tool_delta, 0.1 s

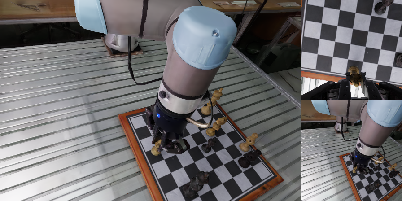R 87 410 221, 0 100 0, 58 0 -82, 21. Camera 500, 12 74 66, 99 -16 0

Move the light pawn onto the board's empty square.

R501500512500500500479
